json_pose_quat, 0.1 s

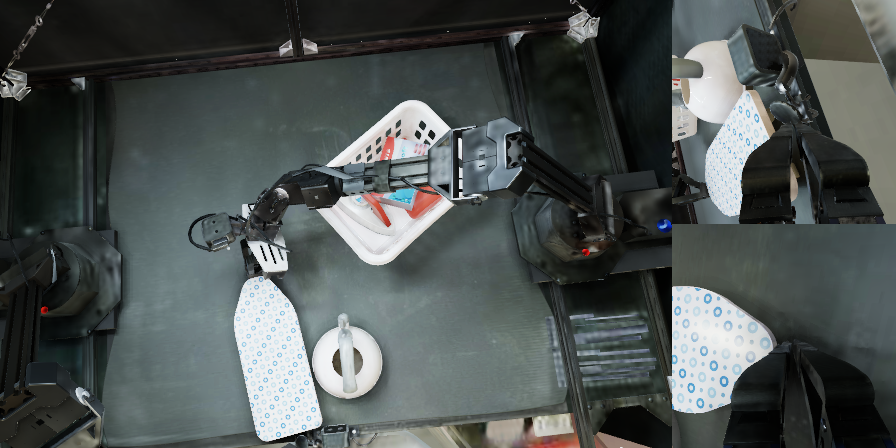R -21 127 24, -45 44 -78, 89 25 -37, 0. L -332 81 31, 51 -63 -59, -57 26 -78, 0. Camera -194 -23 1018, 24 -2 -97, -11 -99 -1
{"right": {"position": [-0.021, 0.127, 0.024], "rotation": [0.332, -0.612, -0.717, -0.025], "gripper": 0.000}, "left": {"position": [-0.332, 0.081, 0.031], "rotation": [0.090, -0.411, 0.790, -0.446], "gripper": 0.000}}

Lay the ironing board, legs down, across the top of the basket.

{"right": {"position": [-0.023, 0.123, 0.019], "rotation": [0.328, -0.616, -0.716, -0.019]}, "left": {"position": [-0.321, 0.075, 0.019], "rotation": [0.104, -0.411, 0.786, -0.450]}}
